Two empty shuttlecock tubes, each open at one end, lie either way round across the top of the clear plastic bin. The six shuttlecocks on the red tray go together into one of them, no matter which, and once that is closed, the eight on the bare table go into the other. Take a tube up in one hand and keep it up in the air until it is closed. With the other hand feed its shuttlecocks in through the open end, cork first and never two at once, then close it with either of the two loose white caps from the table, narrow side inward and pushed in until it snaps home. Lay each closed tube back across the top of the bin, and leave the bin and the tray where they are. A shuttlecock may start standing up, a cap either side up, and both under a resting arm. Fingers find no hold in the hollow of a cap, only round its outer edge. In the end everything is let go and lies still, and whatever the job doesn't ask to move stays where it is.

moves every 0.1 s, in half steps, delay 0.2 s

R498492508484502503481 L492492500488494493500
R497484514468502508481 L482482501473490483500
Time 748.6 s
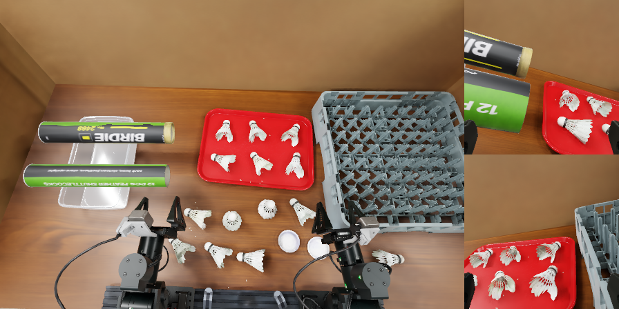C566 R571674293491502600597522508093 L457675298510505599595469492093

R495468526460504508491 L474460501469484478500
R496444532466506510500 L470432504477478473500
R494450542464508508500 L470434508476476471500
R495458550462510508500 L467440512474472471500
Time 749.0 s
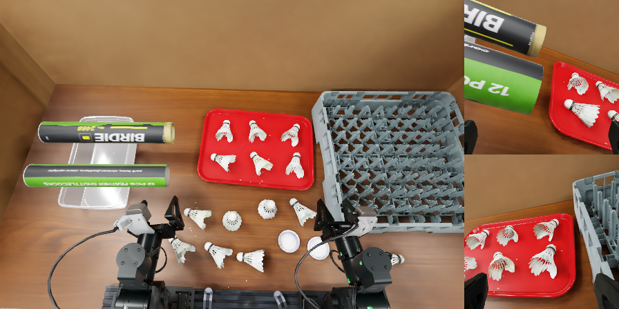C566 R570676295491524597597525503075 L455677298507524597593463503093

R493464558464512506500 L463442514474470471500
R491470565466512504500 L463442518477468473500
R488480571466512500500 L463444522479466475500
R484486575464512498500 L463448524479466475500
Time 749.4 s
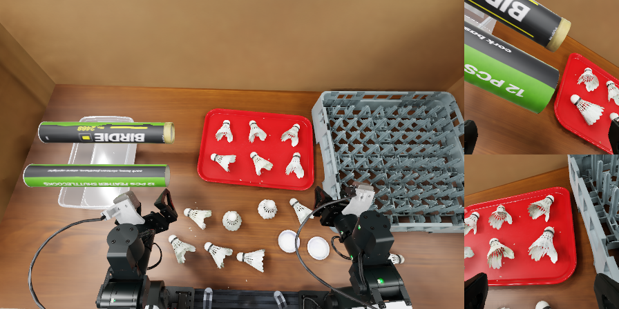C566 R568675302493550587596527493075 L451673298499544590586455523093

R480496579466512494500 L461452526479464477500
R478504581468512494500 L461452528479464477500
R485494561484510495500 L471456522489472485500
R483502559484510493500 L471460524491472486500
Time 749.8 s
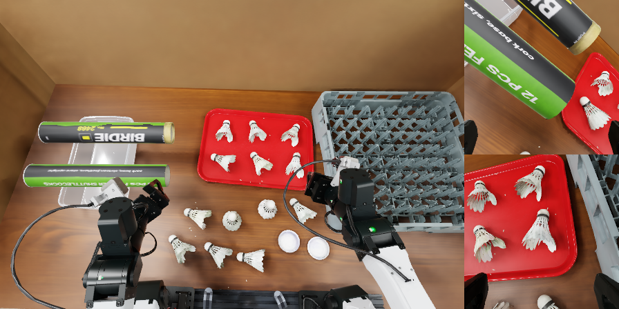C566 R564679314498574567596519481075 L445669301492564576574453548093

R479512561480510491500 L469466522487470487500
R479514561482510491500 L469460524493472488500
R479526557481510489500 L469466526491472490500
R477530557481508487500 L469472522487470491500
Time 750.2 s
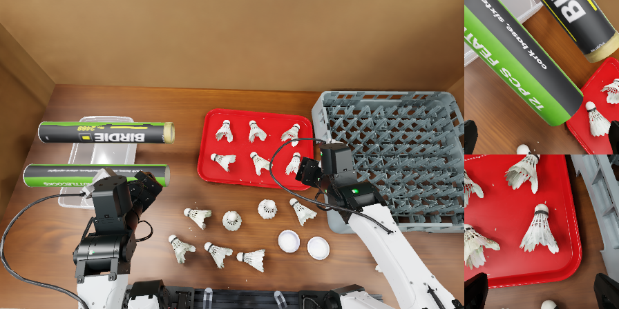C566 R561684321503583556596512476075 L443668304488573568566455560093

R475530559483508489500 L467466526489472491500
R482546545487506491500 L467470528492470492500
R488554535496506492500 L467474526490470493500
R489566529498504494500 L467478526488470493500
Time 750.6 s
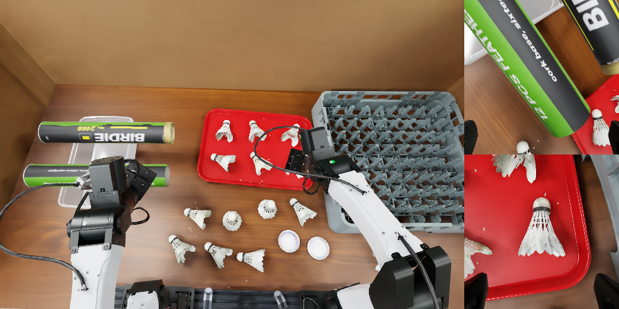C566 R558694328510590541596502472075 L439668306485582555555461574093

R491546520498504494500 L471478522496476496500
R496530506496504496500 L467480526492472496500
R498514502 L461482528484466495500
R500506504 L454488538480460495500
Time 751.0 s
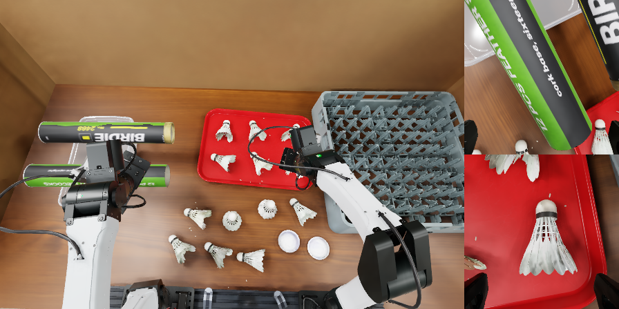C566 R556701331512591540596500471075 L436668308483588545546467582093

R500506502 L452496539478458495500
R500506504 L450500535478456497500
R498506502 L448502535478454499500
R498504502 L444510533478454501500
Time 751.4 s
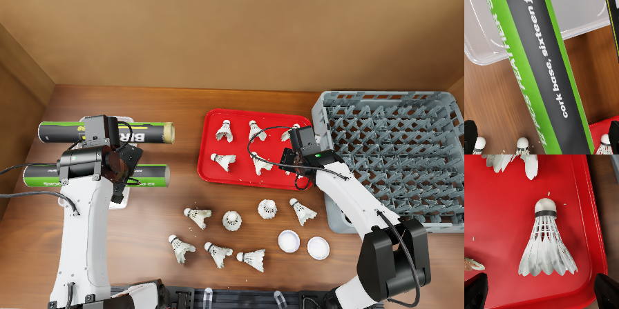C566 R557701331513591540596500471075 L431669312481595525531482593093

L442514533478454503500
L437512525488466505500
L437508519498478506500
L442498509502486506500
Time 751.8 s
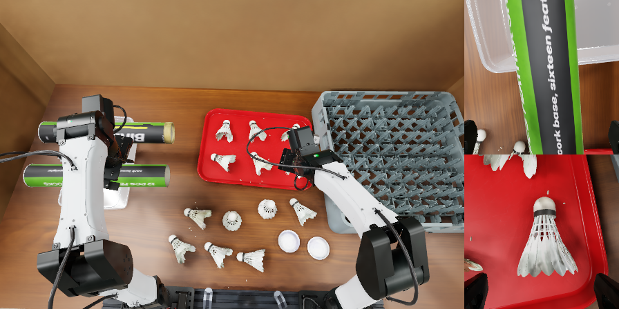C566 R557702331514591539595498470075 L423674316480598502509500600093

L452494508502492506500
L461498512502496506500
L465500512
L467498512502498506500
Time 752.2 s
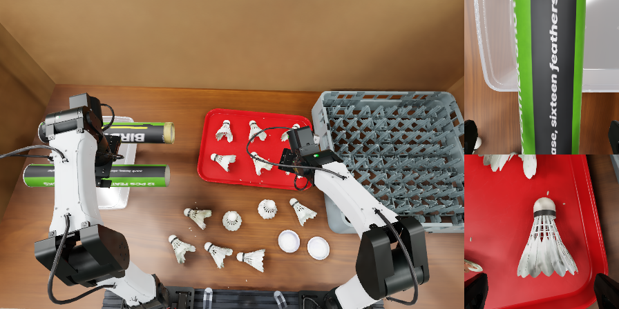C566 R557702331514591539595498470075 L417675316479598500503501600093

L467496512502498506500
L467496514502498506500
L467496514502500506500
L471496514504500506500
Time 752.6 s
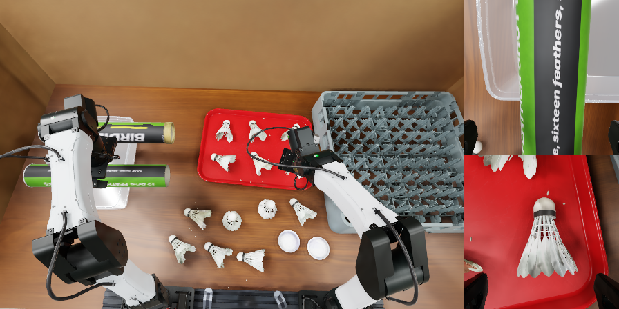C566 R557702331514591539595498470075 L414677316479598498502502600093

L477494513504500506500
L483492513504500506500
L485492511
L485492511
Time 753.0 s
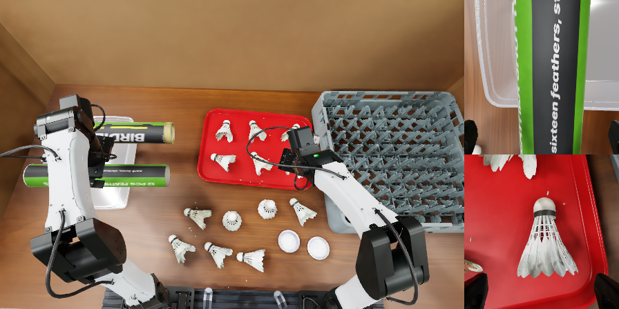C566 R557702331514591539595498470075 L412677316479598498502502600093

L485492511
L486494509
L490498505
L494498502
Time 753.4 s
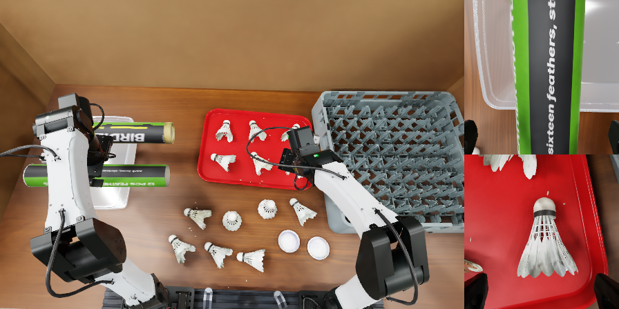C566 R557702331514591539595498470075 L411676317478598499502501600093

hold
hold
hold
hold
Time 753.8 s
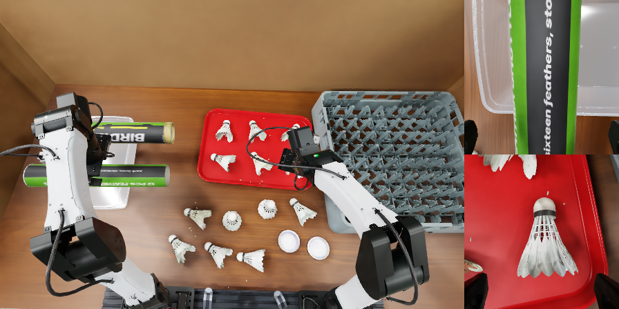C566 R557702331514591539595498470075 L410676317477597500502501600093

L496530502
L490556505
L494576492494500496500
L501560482490500495500
L503552484492500496500
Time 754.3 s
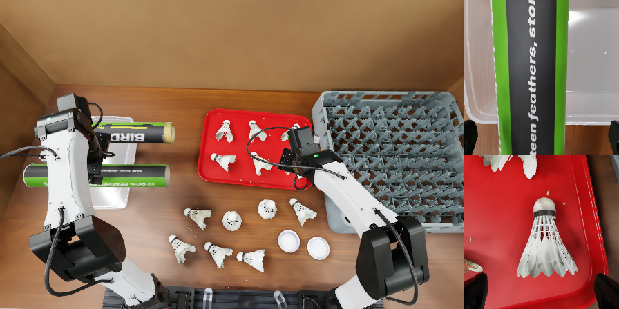C566 R557702331514591539595498470075 L408680320475597503501497600093

L503550488494500496500
L503550484494500496500
L503544484492500496500
L503540484492500496500
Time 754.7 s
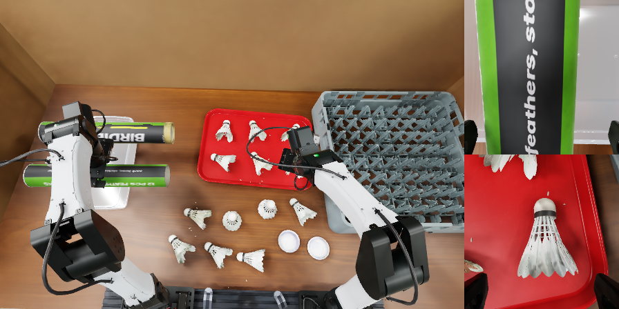C566 R557702332514591540595499470075 L407687320476597503501498600093

L503536486494500496500
L505536484494500496500
L505536484494502496500
L507534484492502496500
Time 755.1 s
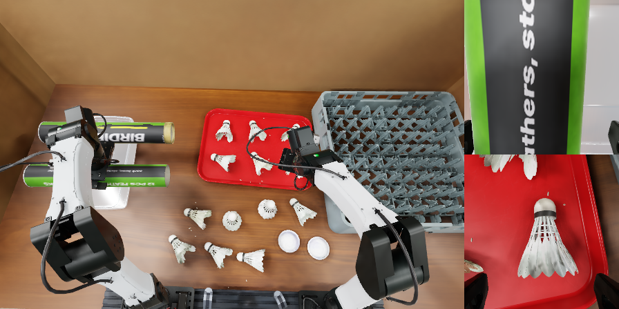C566 R556702332514591540595499470075 L406691320476597502501498600093

L507530484492502496500
L507526484494500496500
L507522484494500496500
L507520484494500496500
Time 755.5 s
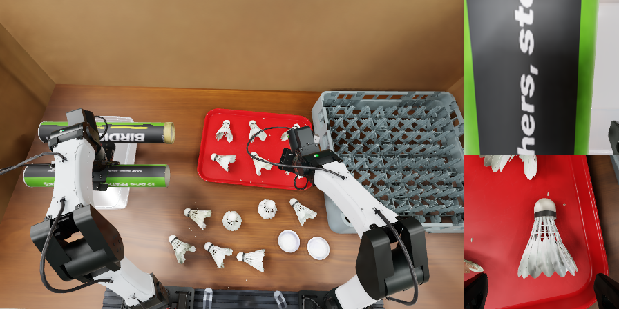C566 R556702332514591540595499470075 L406694320476597502501498600093

L507518486494500496500
L509516486494500496500
L509516486494500496500
L507514490
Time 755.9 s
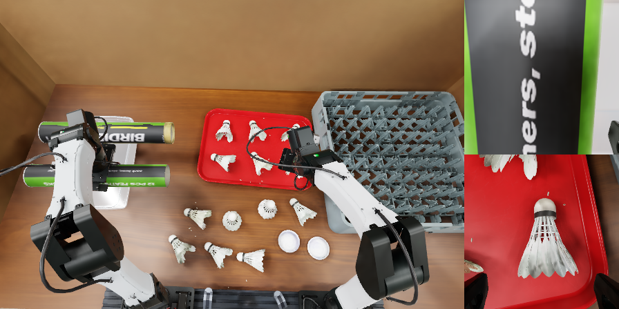C566 R556702332514591540595499470075 L406694319476597502501498600093

L506508494
L504504496
hold
hold
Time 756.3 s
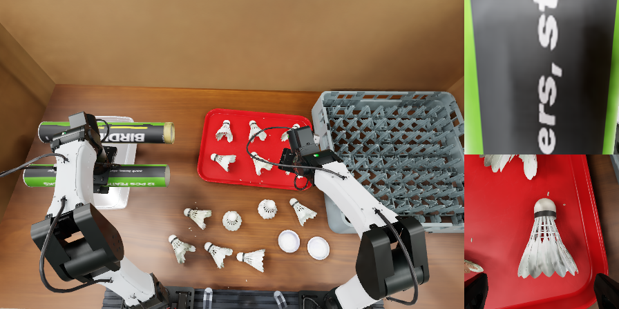C566 R556702332514591540595499470075 L406696318477597500501501600093

hold
hold
L502500500500500498460
L502500500500500498460
L502500500500500498460
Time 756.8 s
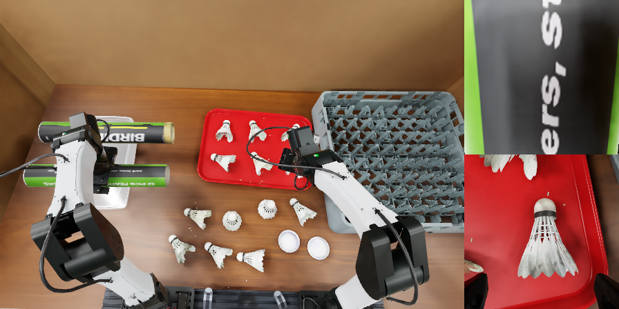C566 R556702332514591540595499470075 L406696318477597499501501600083

L502498500500500500460
L502498502500500500460
L500498500500500500460
L507454490502500498490
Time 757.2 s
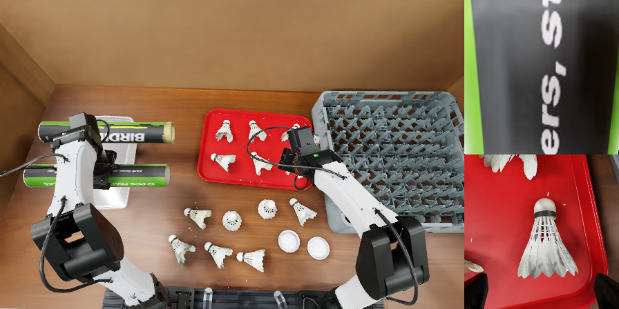C566 R556702332514591540595499470075 L406696318477597499501501600067

L515410477
L524404463508498496490
L526408463520494499490
L533420448520492497490
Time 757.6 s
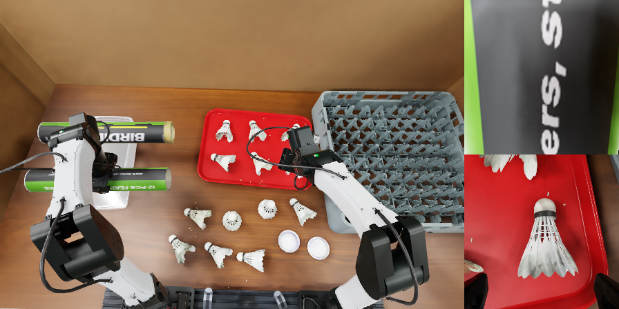C566 R556702332514591540595499470075 L409693313481598493502508600067

L526448455512492497490
L527478451510492495490
L533496442508490494490
L542498428510490491490
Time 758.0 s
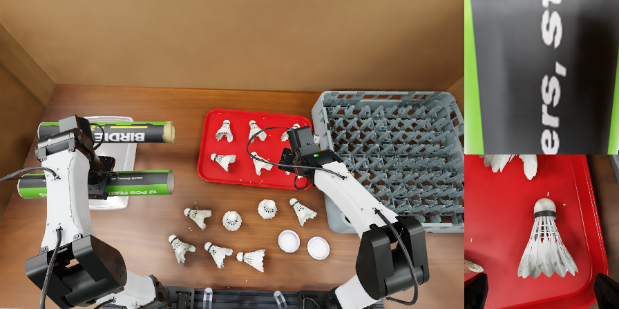C566 R556702332514591540595499470075 L414683306484599498501502600067

L530488452514490495490
L530494454514490495490
L533506450512490493490
L543512438510488491490
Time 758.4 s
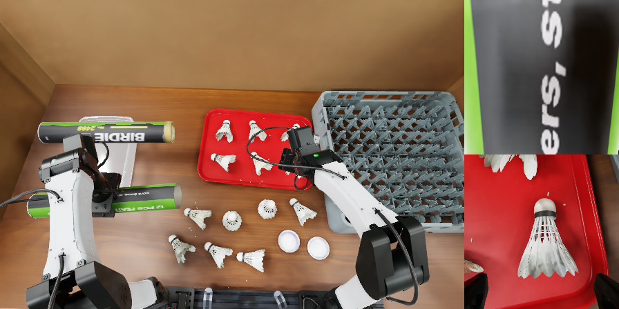C566 R556702332514591540595499470075 L421685295491600498498502600067

L530504456512490495490
L538506468512490495490
L551514471510490493490
L564520465508488492490
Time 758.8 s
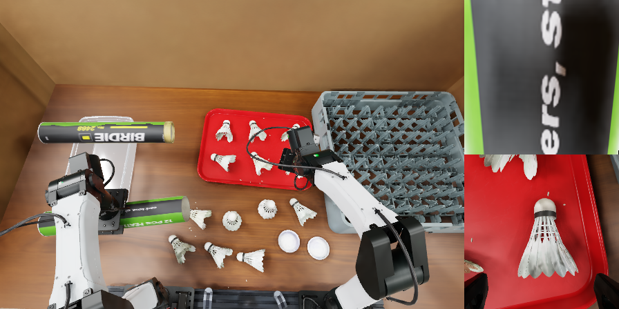C566 R556702332514591540595499470075 L427689286496600499495501600067

L551512479508490496490
L556508497508490496490
L567510509508490496490
L577512508506490496490
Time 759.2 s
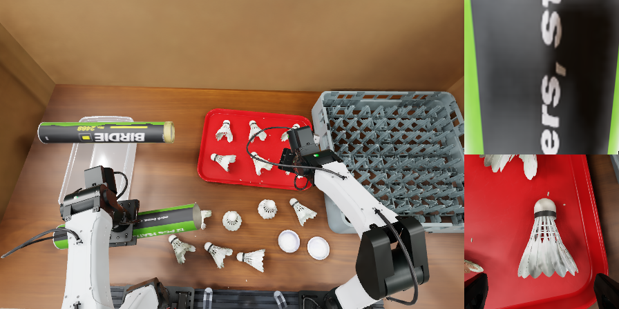C566 R556702332514591540595499470075 L437693280501600498491502600067

L560508507506486496490
L551504509506486498490
L545502512506486498490
L543502512506488498490
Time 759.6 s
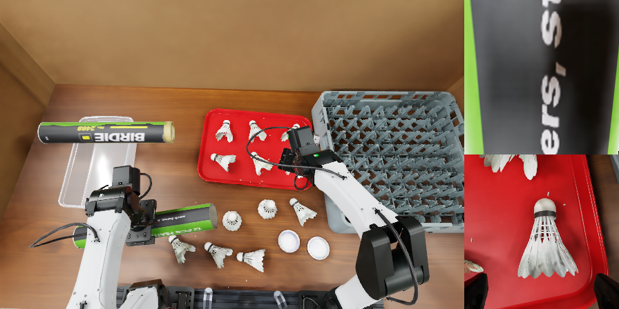C566 R556702332514591540595499470075 L448696281503600498491502600067

L537502510504488498490
L530504508504490498490
L526504507502492498490
L522504505502494498490
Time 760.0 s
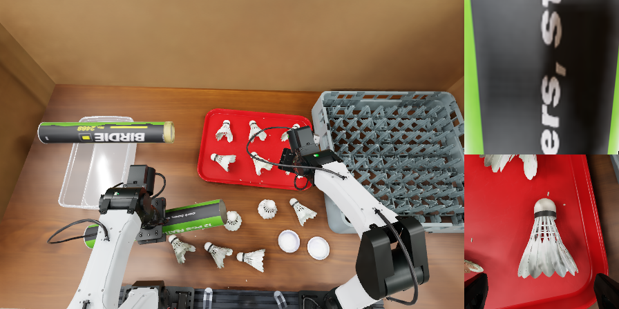C566 R556702332514591540595499470075 L453696282504600500488501599067

L522504505
L520504507
L520504505
L516502505
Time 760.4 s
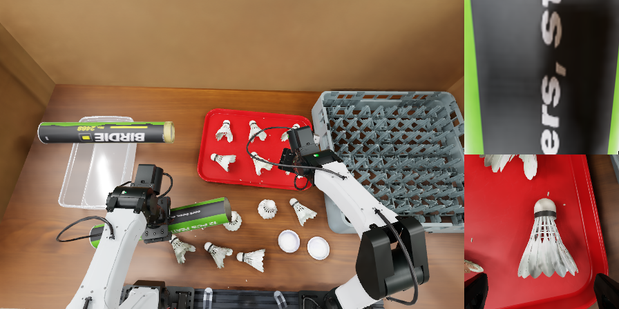C566 R556702332514591540595499470075 L457697283505600500487501599067

L510500503
L506500504
L504500504
L504500504
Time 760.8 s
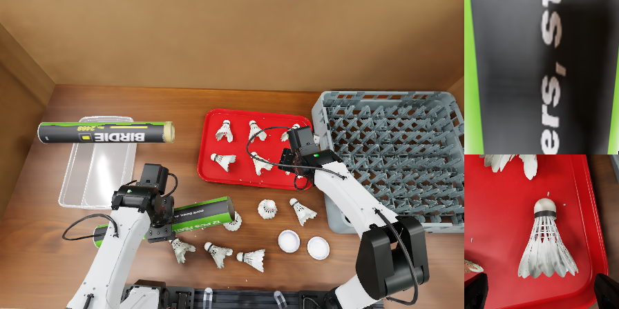C566 R556702332514591540595499470075 L458697283505600499486501599067

L504500502
hold
hold
hold
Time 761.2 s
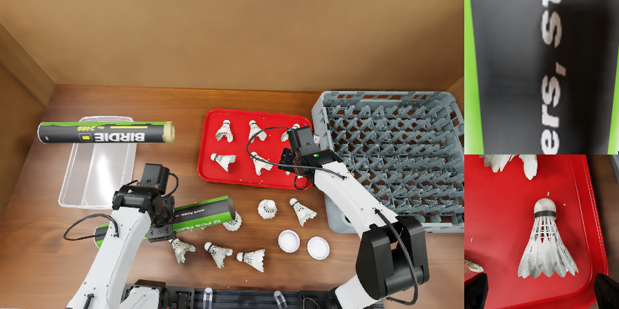C566 R556702332514591540595499470075 L459698283505600500485501599067

hold
hold
hold
hold
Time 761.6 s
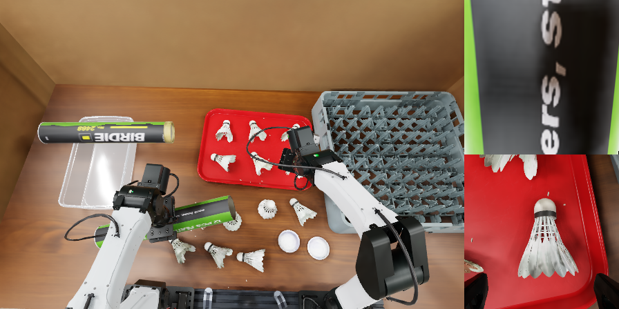C566 R556702332514591540595499470075 L459698284505600500485501599067

hold
R502528502
R504550504
R508570494496498498500
R513568475490498495500
R515562475488498495500
R515552481492500496500
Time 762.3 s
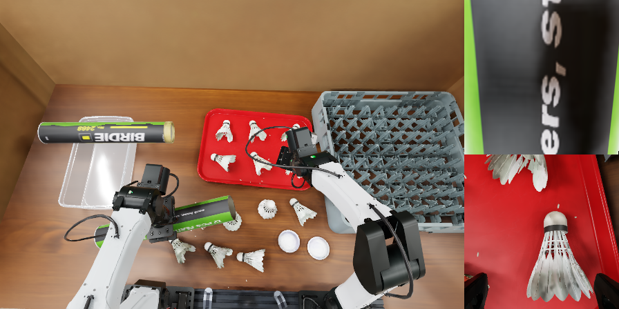C566 R555707335512589543595501470075 L459697284505600501485500599067

R515552481492500496500
R517552475490500497500
R515546477490498497500
R515544477492498496500
